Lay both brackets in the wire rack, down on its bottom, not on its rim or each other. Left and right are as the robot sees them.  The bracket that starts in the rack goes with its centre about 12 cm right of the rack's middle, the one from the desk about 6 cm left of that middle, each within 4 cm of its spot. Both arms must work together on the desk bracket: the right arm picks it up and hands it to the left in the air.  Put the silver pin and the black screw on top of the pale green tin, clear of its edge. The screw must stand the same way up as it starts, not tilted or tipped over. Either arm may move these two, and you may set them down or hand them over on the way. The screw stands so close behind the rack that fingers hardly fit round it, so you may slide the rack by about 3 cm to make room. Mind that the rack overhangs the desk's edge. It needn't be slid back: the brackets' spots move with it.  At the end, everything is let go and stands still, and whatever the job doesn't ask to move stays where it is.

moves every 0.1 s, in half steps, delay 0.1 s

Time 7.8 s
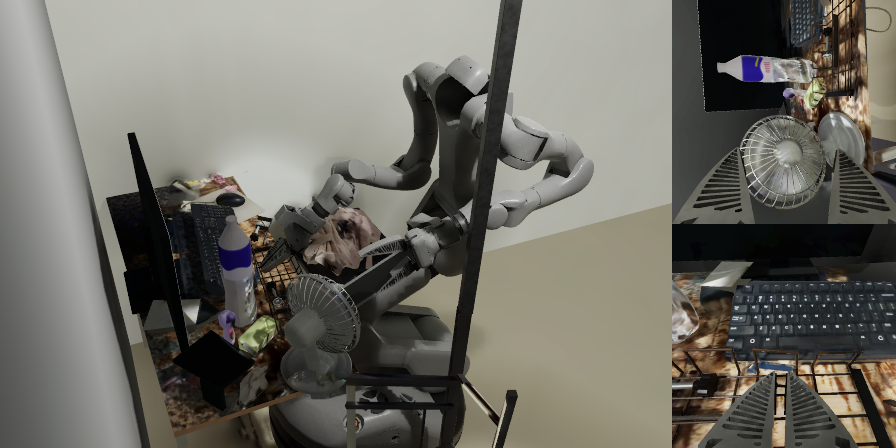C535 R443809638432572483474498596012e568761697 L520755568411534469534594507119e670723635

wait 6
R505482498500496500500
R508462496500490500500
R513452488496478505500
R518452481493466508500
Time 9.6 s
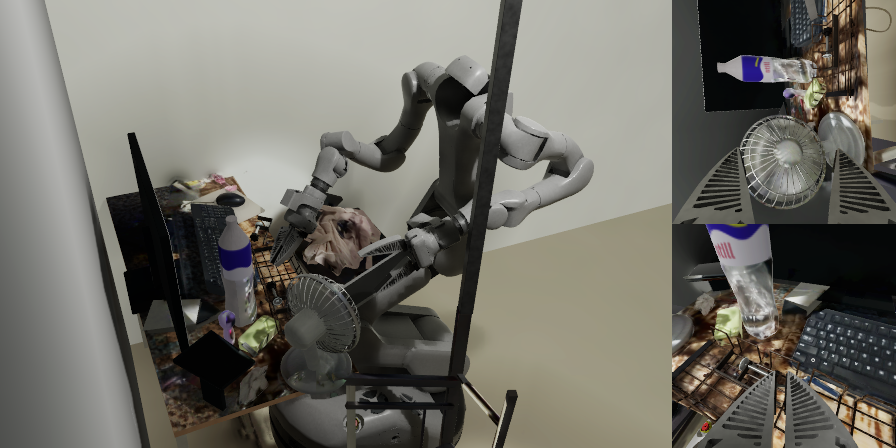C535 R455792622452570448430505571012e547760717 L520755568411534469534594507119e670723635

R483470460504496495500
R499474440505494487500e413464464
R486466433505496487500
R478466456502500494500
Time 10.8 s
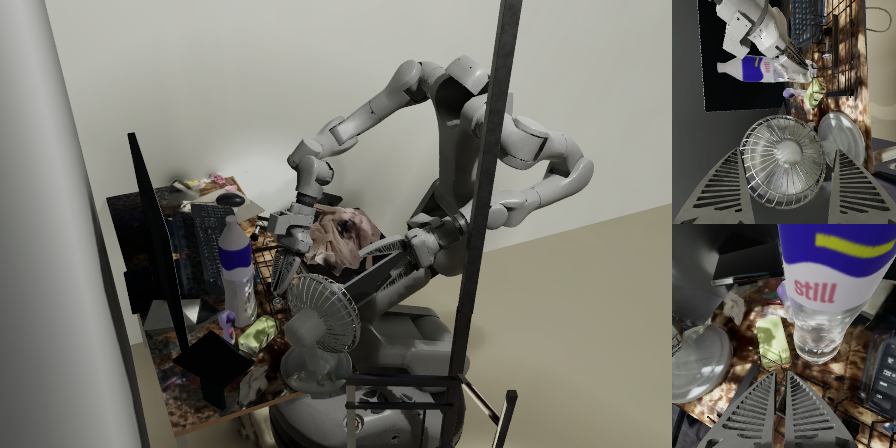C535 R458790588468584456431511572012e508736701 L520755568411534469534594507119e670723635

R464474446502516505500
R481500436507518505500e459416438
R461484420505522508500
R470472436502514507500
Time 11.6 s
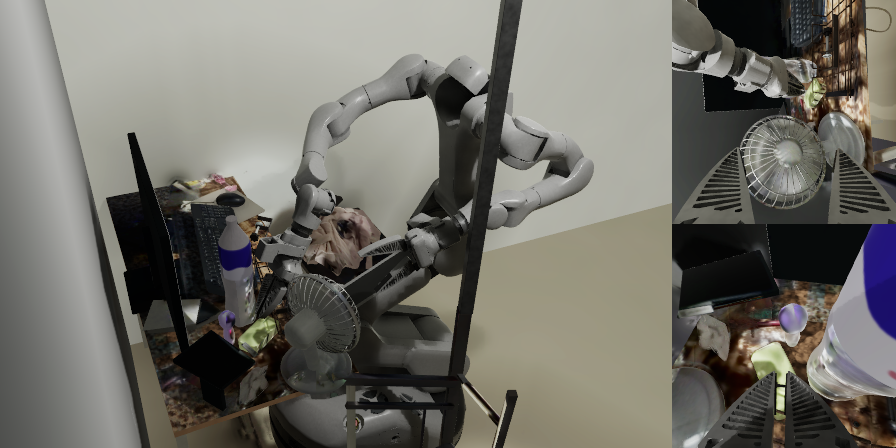C535 R448795570457586471447502585012e501717679 L520755568411534469534594507119e670723635

R496510475
R491516484
R490518488e506490483
R495516490e505488485
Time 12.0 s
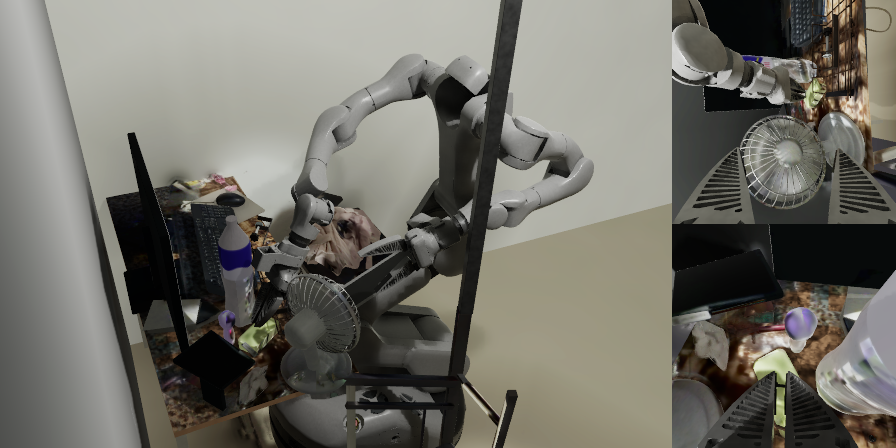C535 R447799566456585473449501586012e505716672 L520755568411534469534594507119e670723635

R493500485
R496500488
R497504490
R498502493
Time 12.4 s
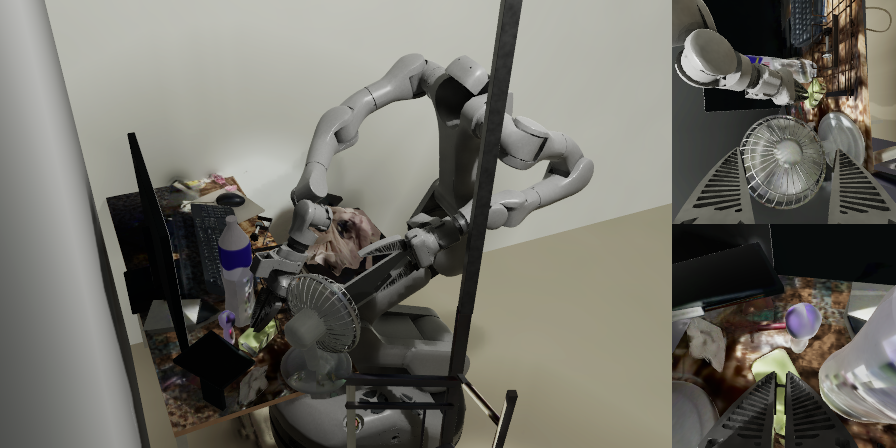C535 R445801565456585472449501586012e507715670 L520755568411534469534594507119e670723635

R498504493
R498506493
R500506494
R504504495
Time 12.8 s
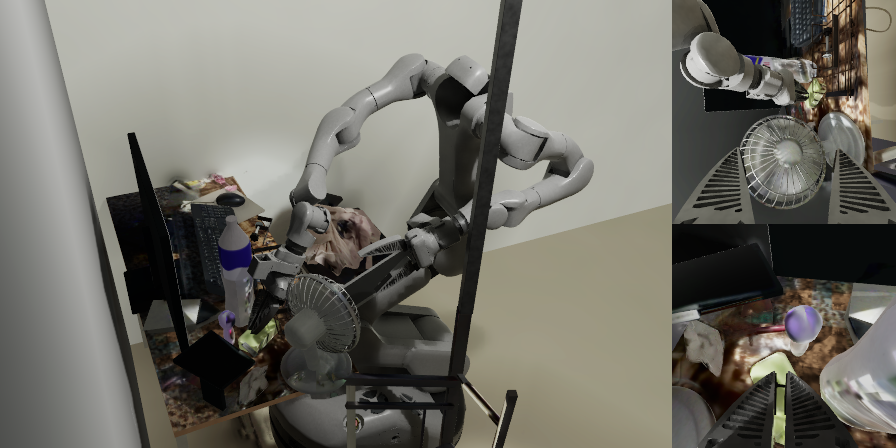C535 R444802564455585472449502586012e508715668 L520755568411534469534594507119e670723635

R506504496500500500511
R505502498500500500511e497490497
R505500498500500500508e496490499
hold
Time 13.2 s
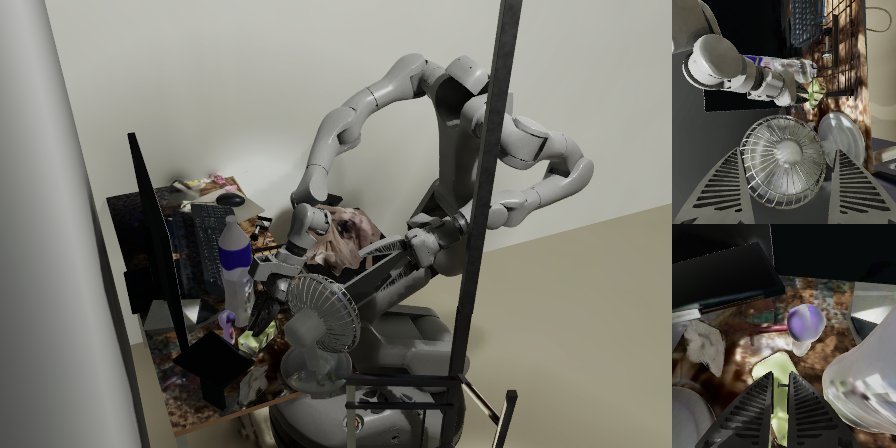C535 R444803563455585472449502586020e508715668 L520755568411534469534594507119e670723635

hold
hold
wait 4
R512472509
R522442515503502497500
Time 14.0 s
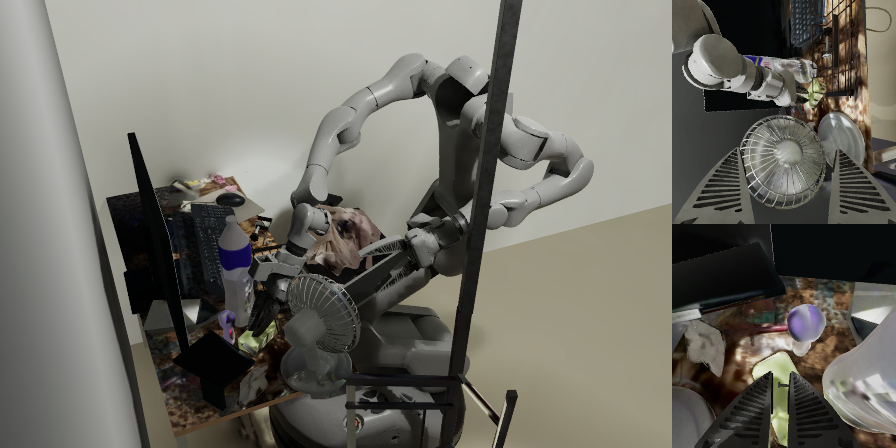C535 R445802564455585472449501586021e507714669 L520755568411534469534594507119e670723635

R521428535503506497500
R523434560503506499500
R518460573503506499500
R505474574503508499500
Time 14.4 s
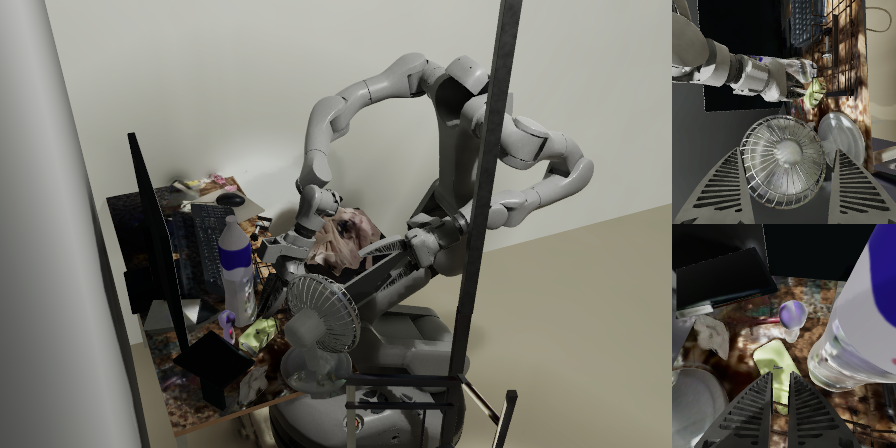C535 R452793573457587476452500588022e499709678 L520755568411534469534594507119e670723635

R500474570502508501500
R498478542
R497480544500504500500
R501490560501506498500e477454545
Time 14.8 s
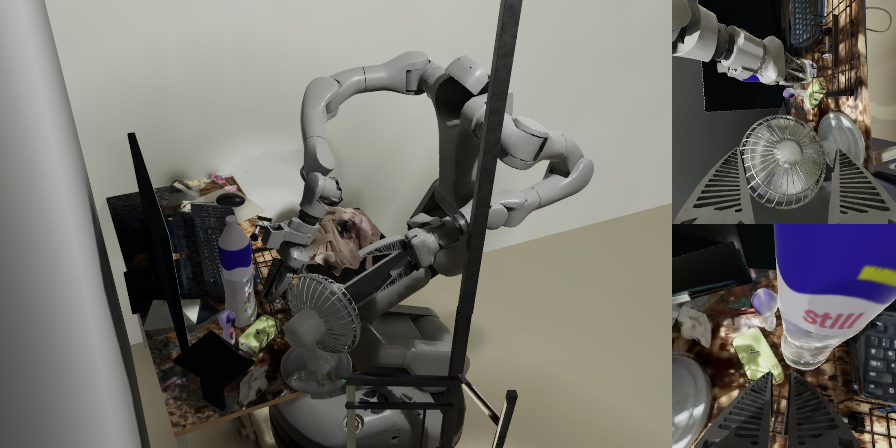C535 R453791585457588479455499589022e491699688 L520755568411534469534594507119e670723635

R500490575503508499500e477450551
R474488559503506499500
R452498550503506499500
R453504540
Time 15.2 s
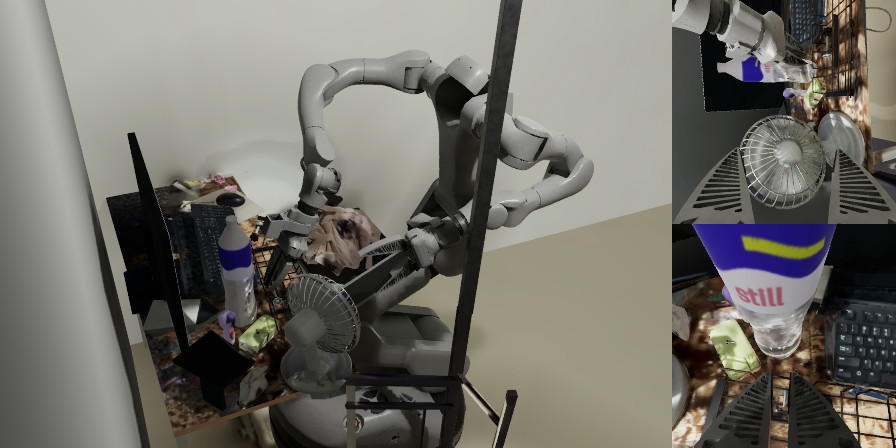C535 R451791597457589483459498591022e488693696 L520755568411534469534594507119e670723635

R467522526e496476505
R474536512e500478489
R481514495499502502500
R496514492500502500500
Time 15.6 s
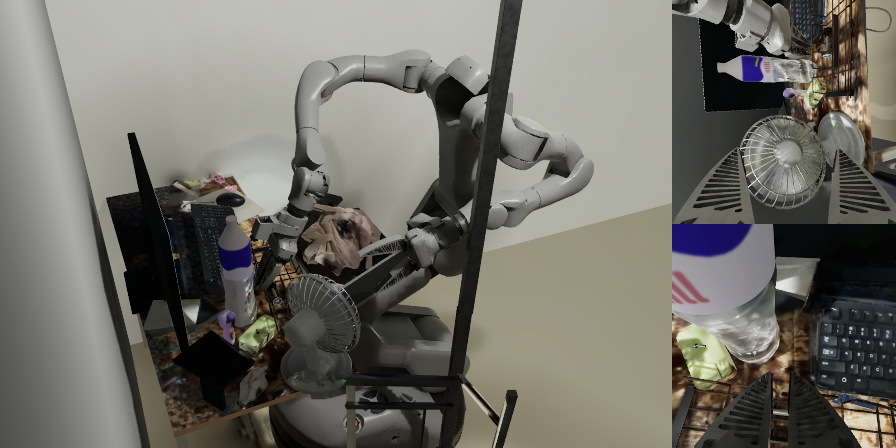C535 R444797603458589484460497592022e487691698 L520755568411534469534594507119e670723635

R505522498
R510526502501500496500e501486485
R515512501e499472485
R516494497501498496500
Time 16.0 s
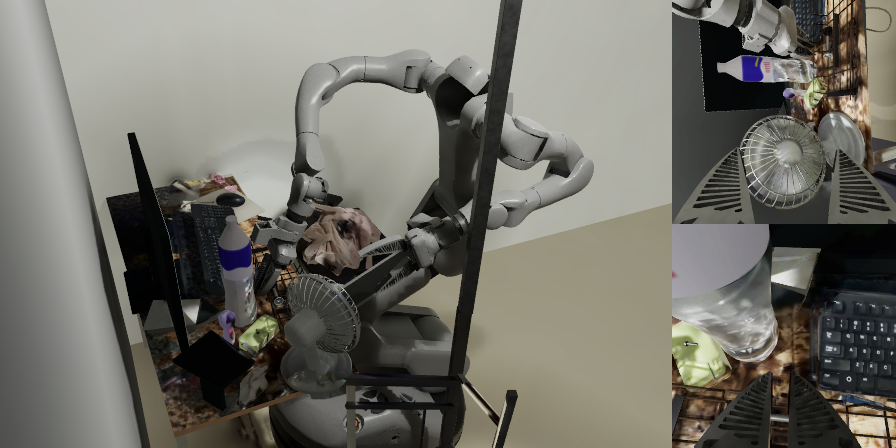C535 R445802604459590485461497592022e488691696 L520755568411534469534594507119e670723635

R517490495
R511494500
R510496502
R509496503501502498500e501476492
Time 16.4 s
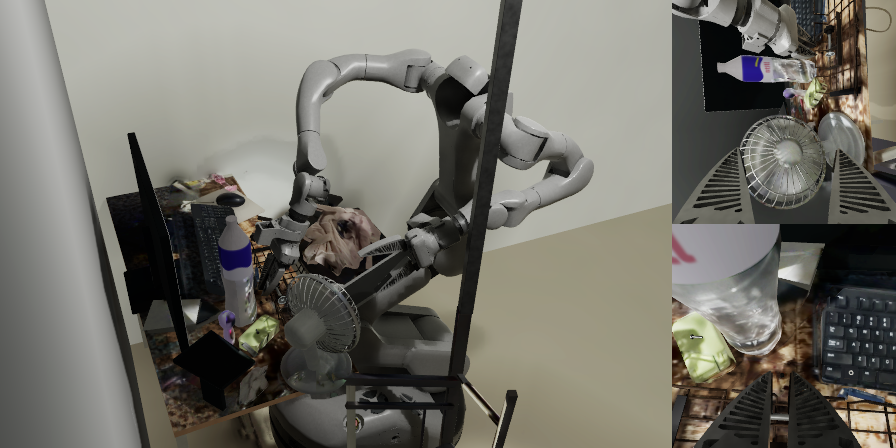C535 R447802603460590485460497592022e487688695 L520755568411534469534594507119e670723635

R511496504e500474489
R512492496501498498500
R511494498
R508496501
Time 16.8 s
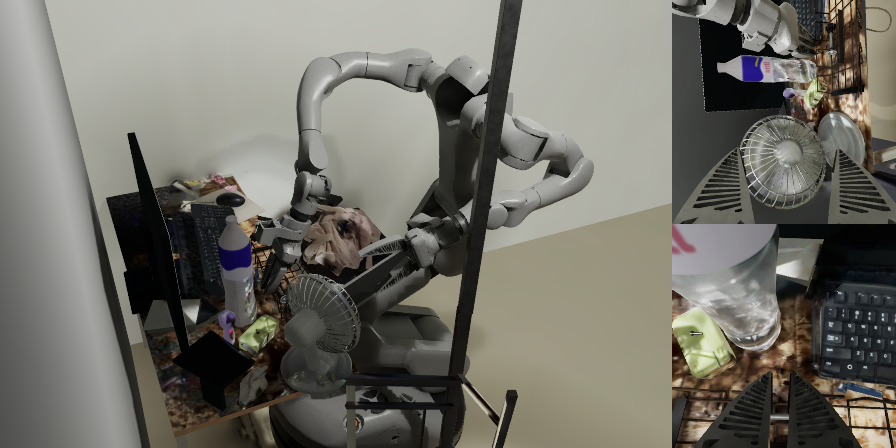C535 R449802604461591486460497592022e487685695 L520755568411534469534594507119e670723635

R506496500
R502498501
hold
hold
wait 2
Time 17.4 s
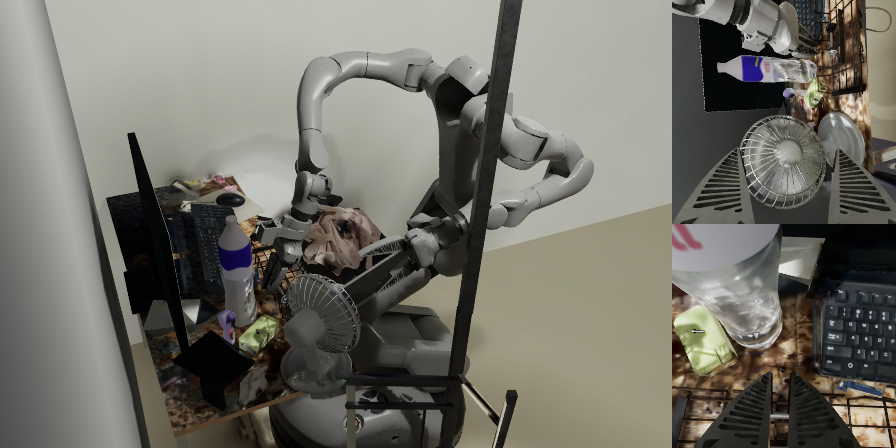C535 R450801604461591486460497592022e487685695 L520755568411534469534594507119e670723635

hold
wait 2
R494508498
R487516495
R483524494
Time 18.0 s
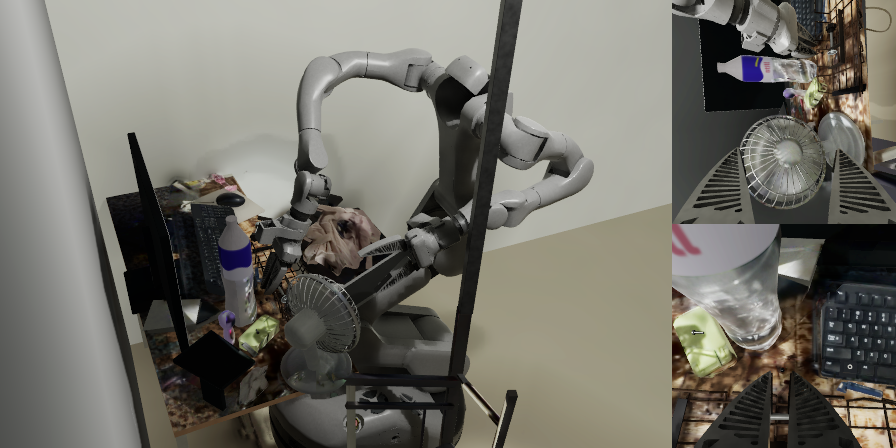C535 R449802604461591486460497592022e488685694 L520755568411534469534594507119e670723635

R487526495
R492520497
R495518496
R495518496
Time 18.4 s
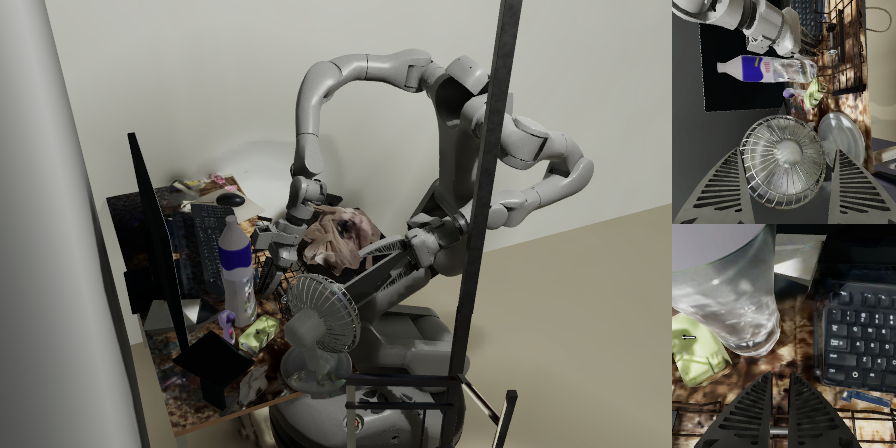C535 R446805603462591486460498592022e488688693 L520755568411534469534594507119e670723635

R497518497
R496516499
R498512499
R498512499
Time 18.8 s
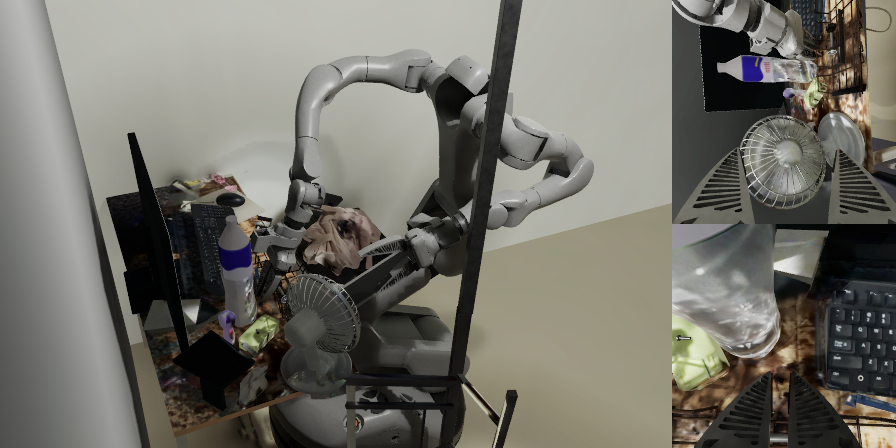C535 R445807603462591486460498592022e488689692 L520755568411534469534594507119e670723635

R497514497
R497512497
R498510499
R500508500501500498487
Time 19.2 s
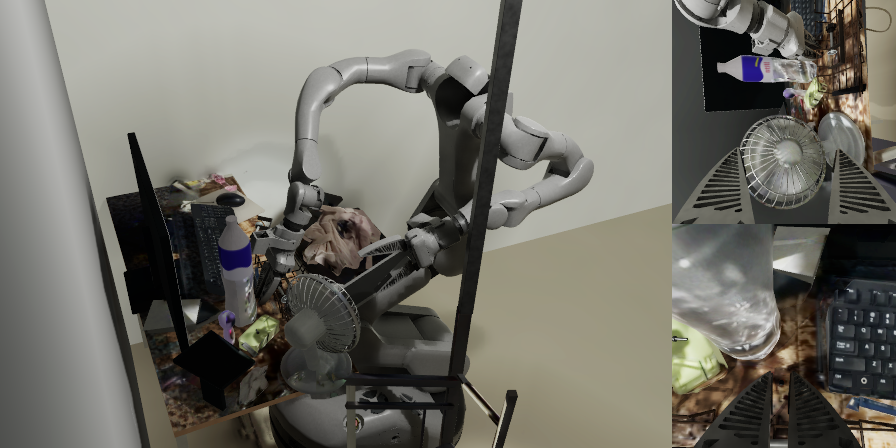C535 R444809602462591486460498592022e489691691 L520755568411534469534594507119e670723635

R502506501501500498487
R503504499500500500494
R505504498
R503504497
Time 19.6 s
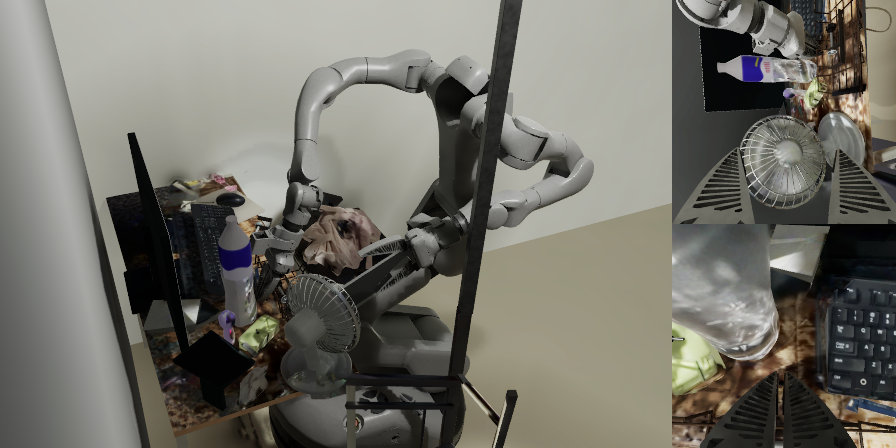C535 R444809602462591486460497592007e489691691 L520755568411534469534594507119e670723635

hold
hold
hold
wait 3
R500500500500500500492
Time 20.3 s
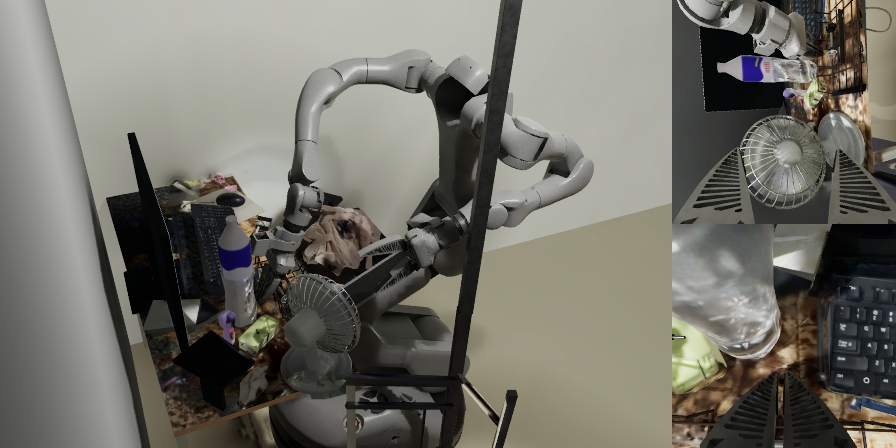C535 R445810602462591486460497592007e489691691 L520755568411534469534594507119e670723635

R500500500500500500492
hold
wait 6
R500476500
R500454500
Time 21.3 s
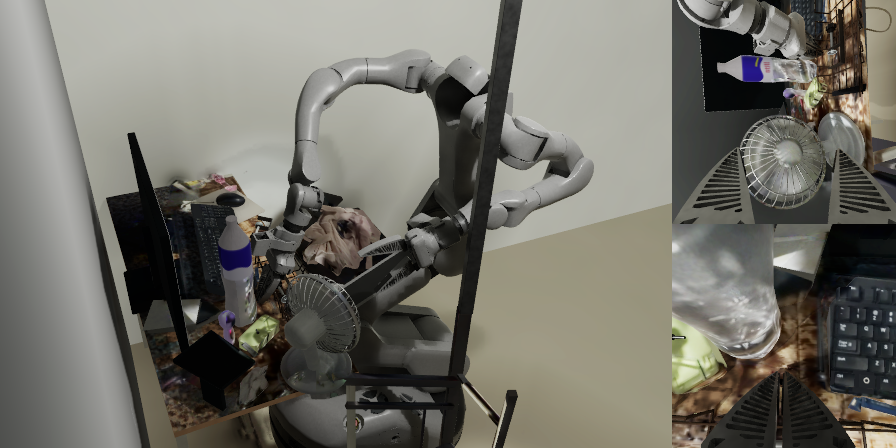C535 R445809602462591486460497592004e489690691 L520755568411534469534594507119e670723635

R509432505
R519424511
R528436487500494500496
R534452459500486500496
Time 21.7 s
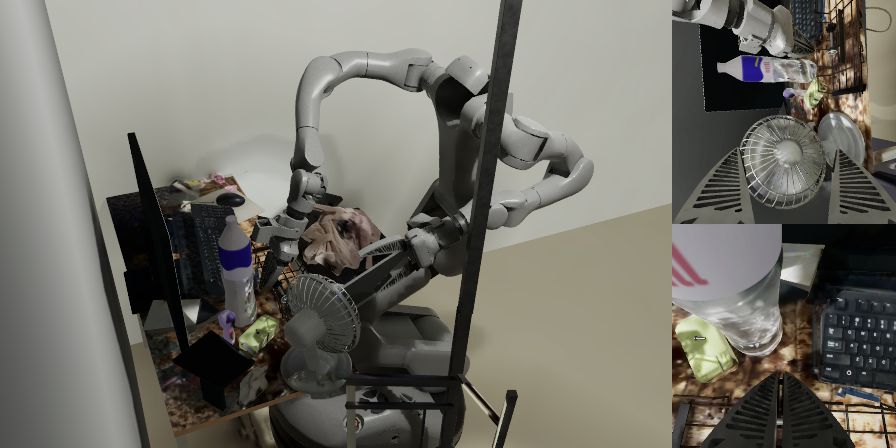C535 R448798602462591486460497591004e488684693 L520755568411534469534594507119e670723635

R531476467501488498496
R526486458500486500496
R524490441500482500496
R525490437500480500496
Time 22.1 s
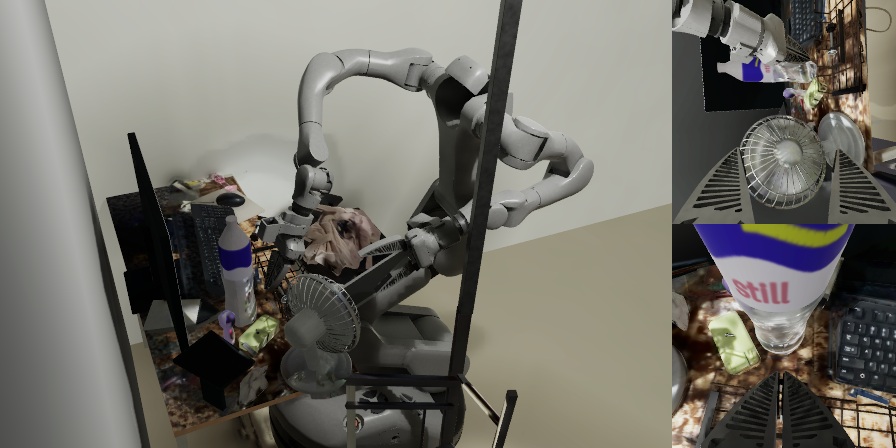C535 R453793594463591483452497587004e489681690 L520755568411534469534594507119e670723635

R523500438501482498496
R522506434501480498496
R517506447500484500496
R506520460501490498496e516534468
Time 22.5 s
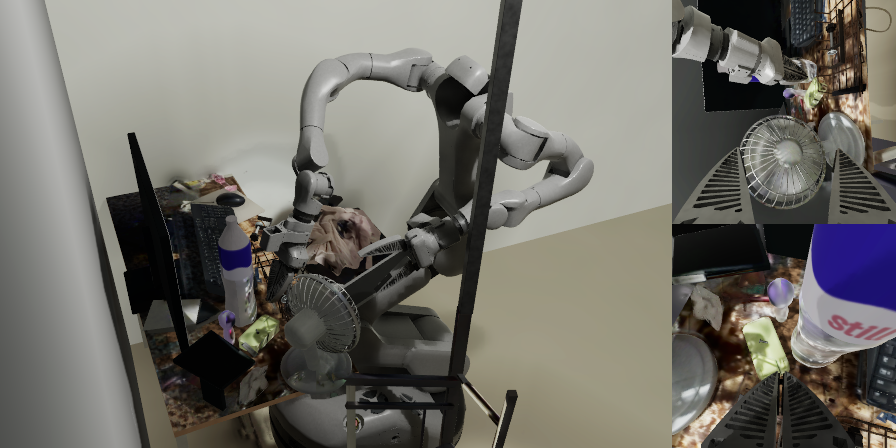C535 R456792582466591478441497581004e492683681 L520755568411534469534594507119e670723635

R495530466501494498496e518542468
R496534475
R501530481
R496526488
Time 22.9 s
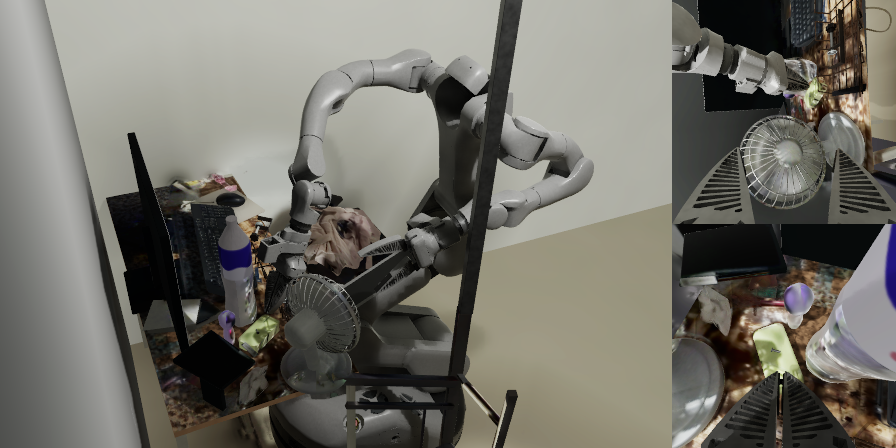C535 R454796575466591477439498579004e495689675 L520755568411534469534594507119e670723635

R496522492
R498518495
R499516496
R499516497
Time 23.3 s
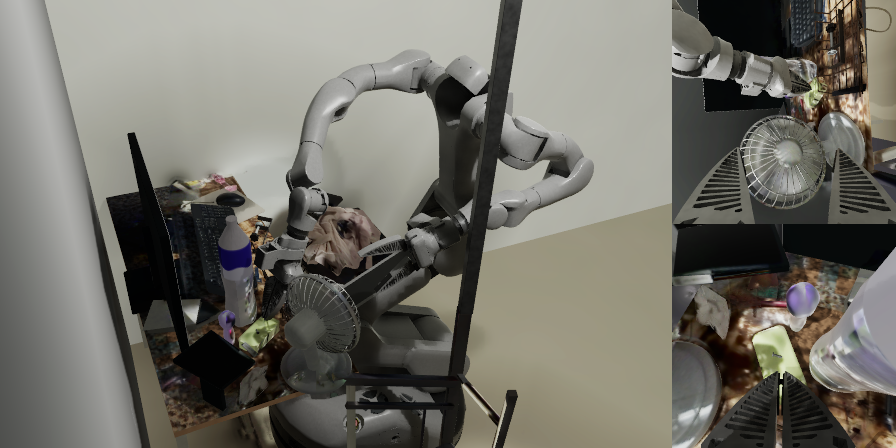C535 R452799573466591477439498579004e497693672 L520755568411534469534594507119e670723635

R501514498
R503512499
R503512499
R502512501e505522498
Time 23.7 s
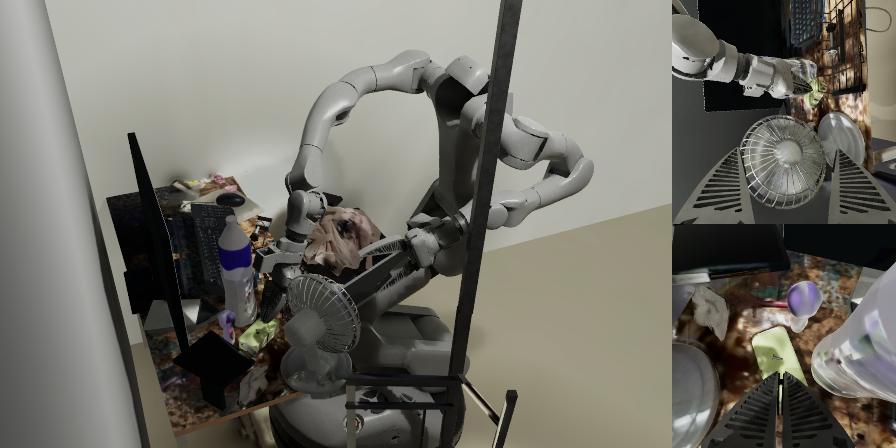C535 R451801572466591477439498579004e499695671 L520755568411534469534594507119e670723635

R501510503e504520499
R504512508
R502506507
R501502504
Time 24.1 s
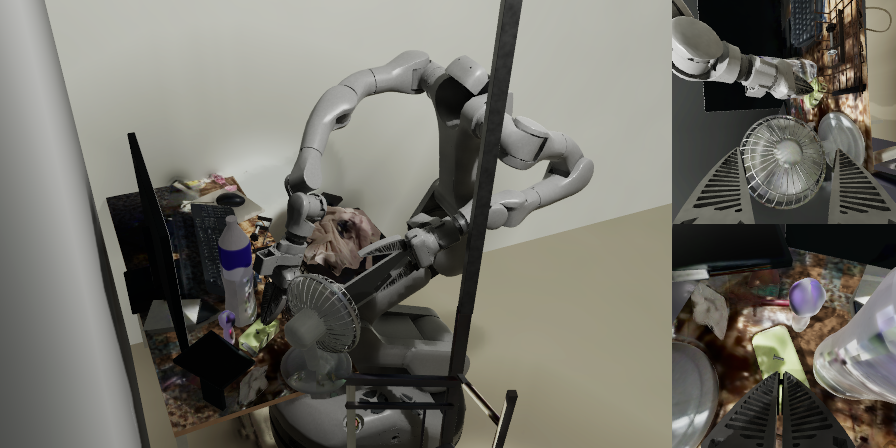C535 R452802571467591477438498579004e499698670 L520755568411534469534594507119e670723635

R501502503
hold
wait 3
R500500500500500500515
R500500500500500500515
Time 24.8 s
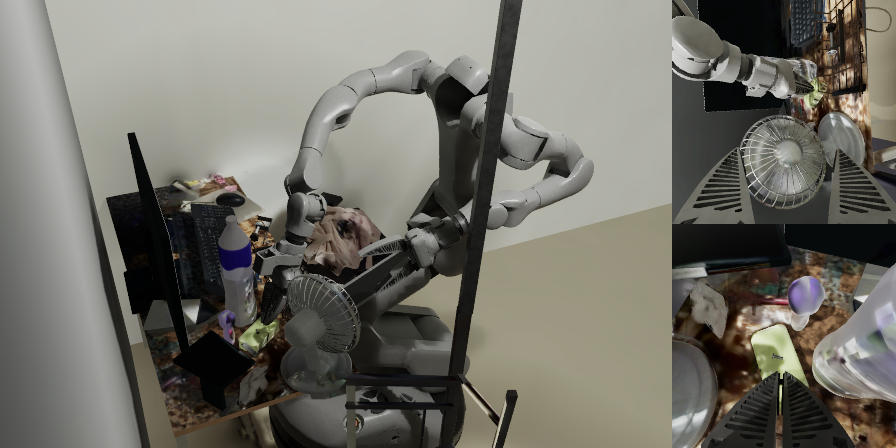C535 R452803572467592477438497579004e499698670 L520755568411534469534594507119e670723635

R500500500500500500513
hold
hold
hold
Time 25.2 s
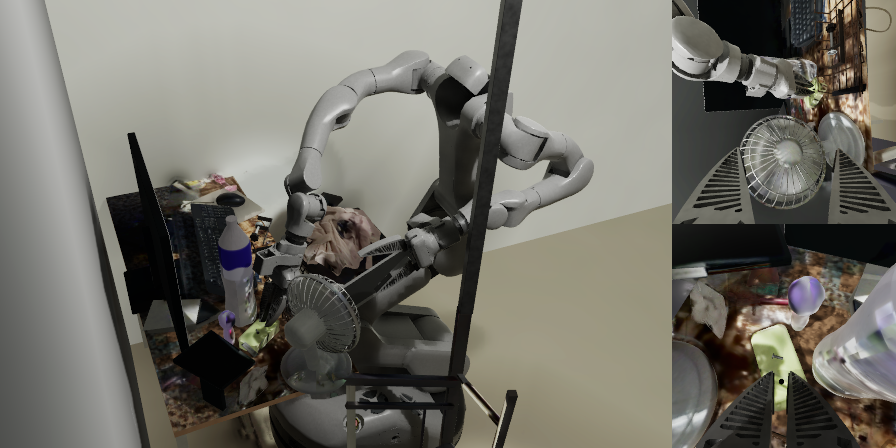C535 R452803572467592477438497579017e499697671 L520755568411534469534594507119e670723635

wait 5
R508478507
R515456512
R516432527499494502500
R516424542501488503500
R515442557502480501509
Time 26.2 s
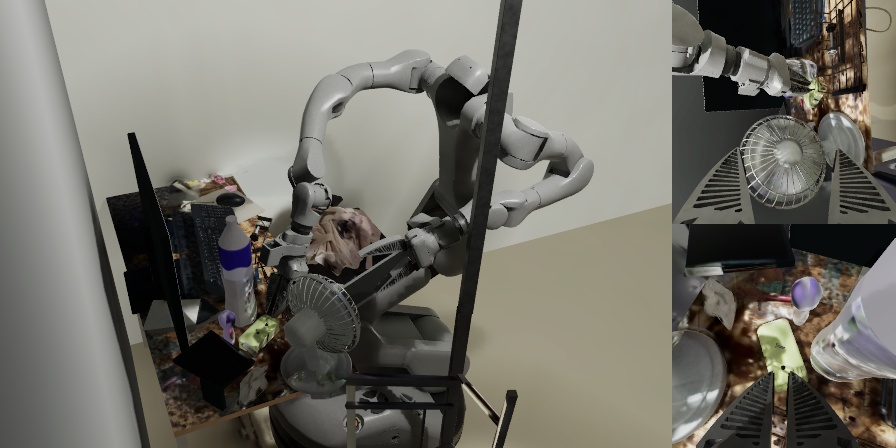C535 R457795576468592477435497576017e495691677 L520755568411534469534594507119e670723635

R513464564502474501509
R508482560504478501506
R510486559504474501507e481478563
R515486565504466501506e483480570
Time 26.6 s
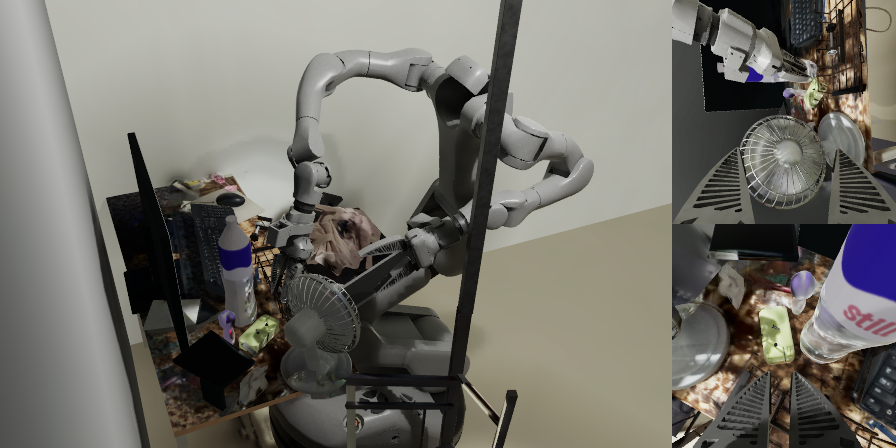C535 R460790587472592474423495564026e489681689 L520755568411534469534594507119e670723635

R516492566506464500508
R509494557506464500506
R504496546506462500507
R501498543506462500505
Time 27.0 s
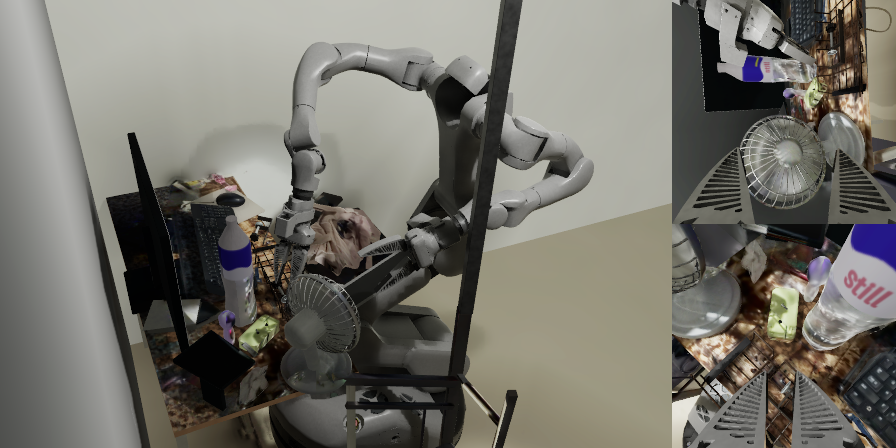C535 R464789598479593471409493541035e487677700 L520755568411534469534594507119e670723635

R500502536506464500506
R497504531506464500500e498500518
R497504526506464500505e499504515
R499508525505464498500
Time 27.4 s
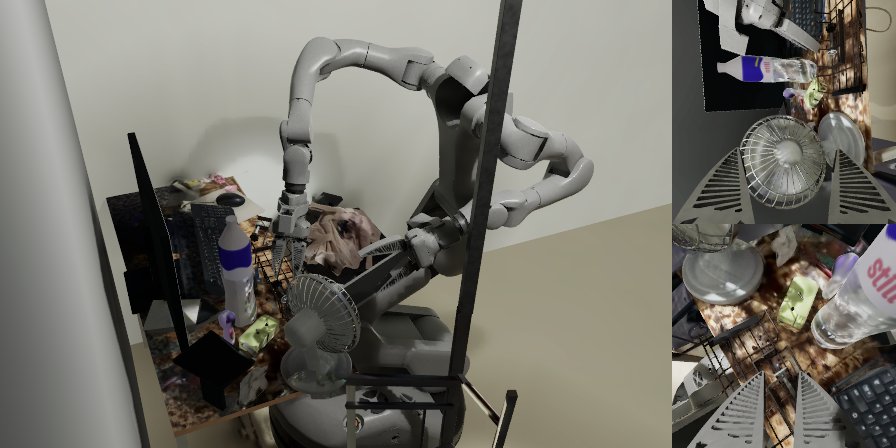C535 R464790604487595470401491514041e486675704 L520755568411534469534594507119e670723635

R502512524505464498506
R497506520504464499505
R495498507501478503500
R497496503501482503500
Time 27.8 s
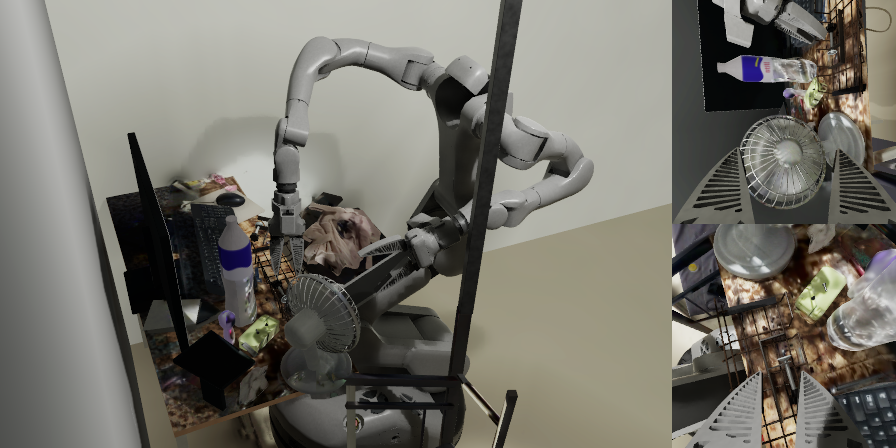C535 R464793609495596472401492489047e486675705 L520755568411534469534594507119e670723635

R497500508502476501500
R497500508502476501500
R497496501500486500500
R497496501500488500506
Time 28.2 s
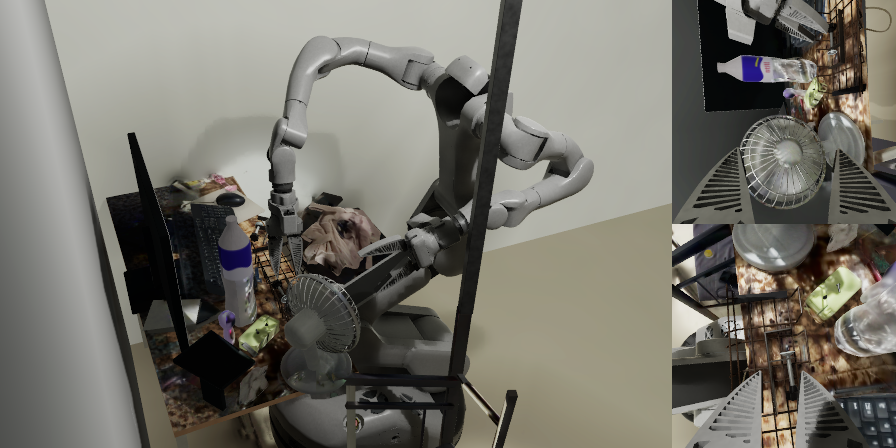C535 R464794611499596473403492475047e486674705 L520755568411534469534594507119e670723635

R494498504502486501506
R496500505502484501500
R499498504501482503500e499506502
R499498504501486503500
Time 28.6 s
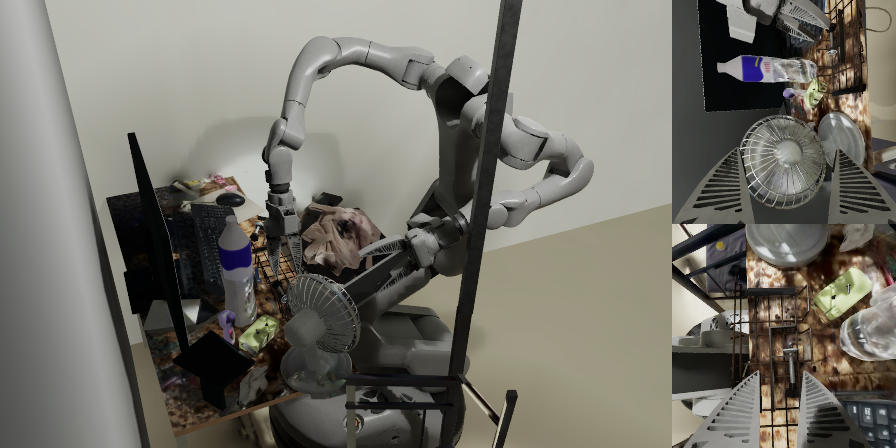C535 R464794613501597475406492466052e486674705 L520755568411534469534594507119e670723635

R504500501501494498500
R503502499
hold
R503502499
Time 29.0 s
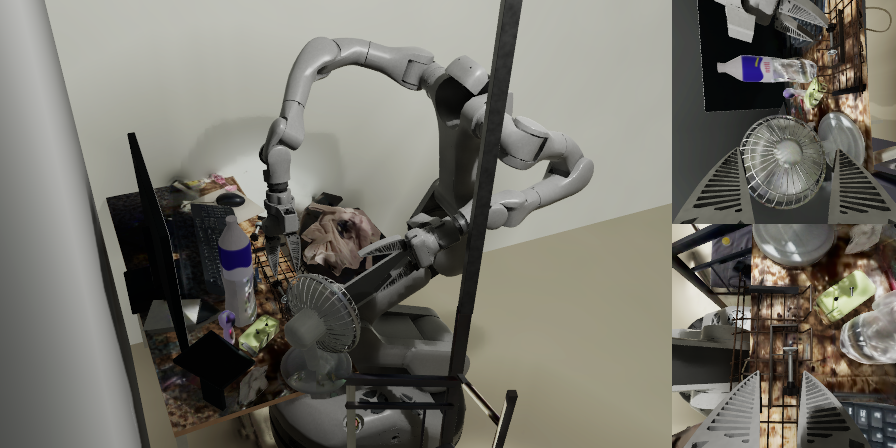C535 R463794613502597476408492462052e486675705 L520755568411534469534594507119e670723635

hold
hold
R505524493
R507542488
R507546486500498500500
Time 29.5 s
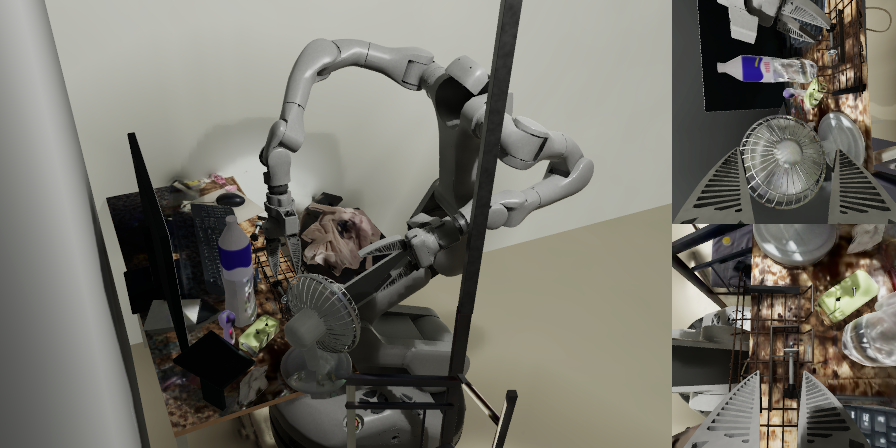C535 R464797612502597476408492461052e486676704 L520755568411534469534594507119e670723635

R503528491
R502522494
R500524494
R500524494
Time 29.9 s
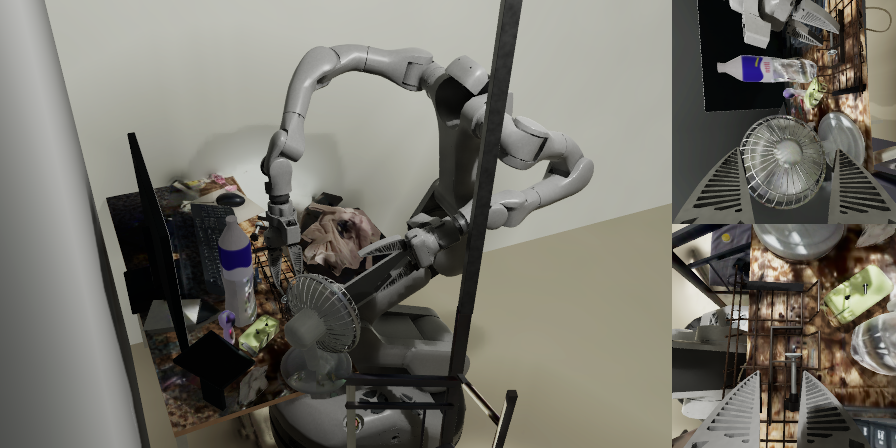C535 R465802611503597476408493461052e486680702 L520755568411534469534594507119e670723635

R500520494
R500516494
R499514496
R499512496e501516503
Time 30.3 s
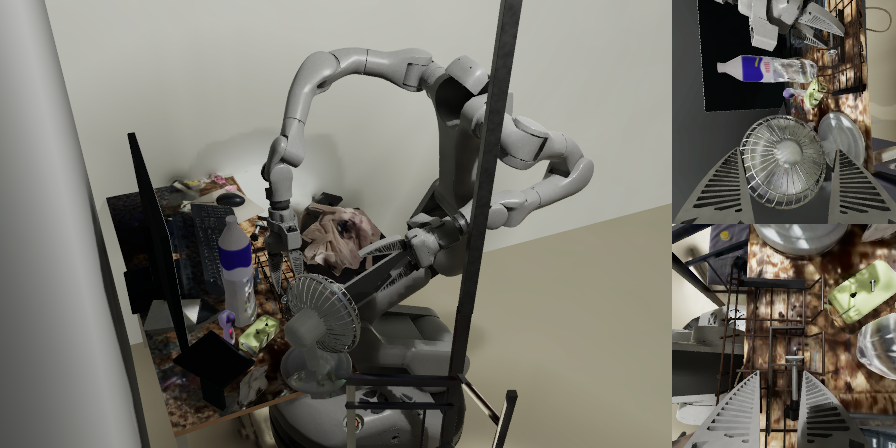C535 R465806610503597476408493461052e486683700 L520755568411534469534594507119e670723635

R499510497
R500510500
R497510501
R496506499
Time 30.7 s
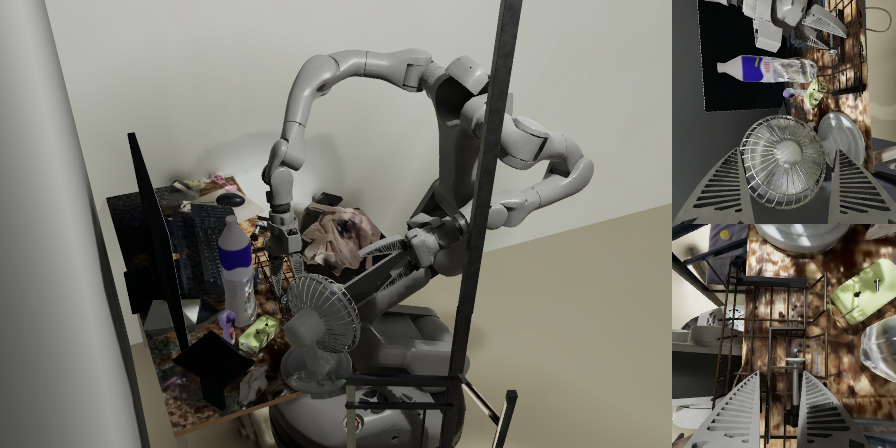C535 R465808609503597476409493460052e487685700 L520755568411534469534594507119e670723635

R499502497500500500474
R501498498498500499474
R501498498498500499487
R501498498500500500487
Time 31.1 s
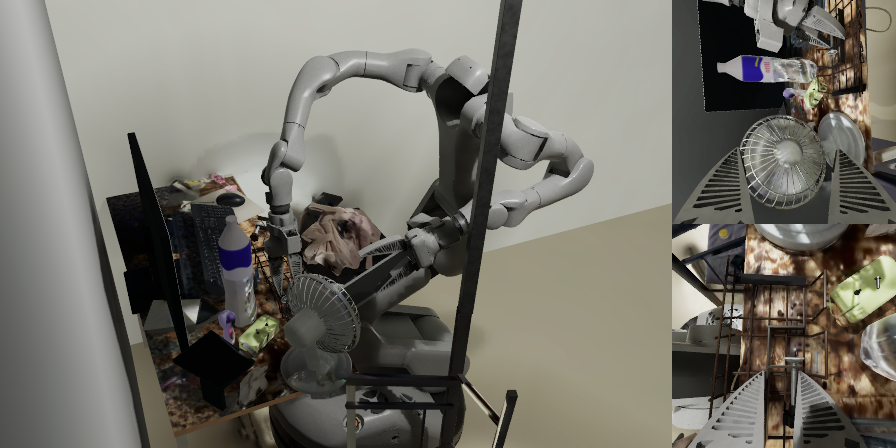C535 R465809609503597476408493461039e487686700 L520755568411534469534594507119e670723635

R501498498499500502487
hold
hold
hold
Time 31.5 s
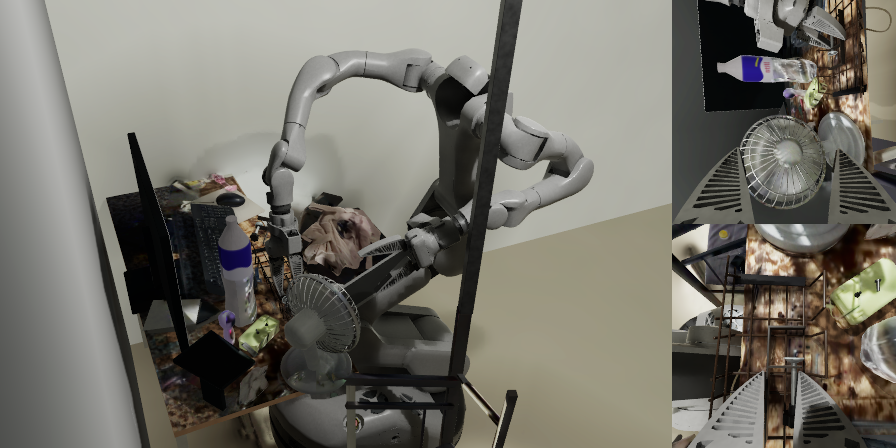C535 R465809609502597475409492460039e487686700 L520755568411534469534594507119e670723635

hold
R499474515
R499450527
R484456550
R475478568
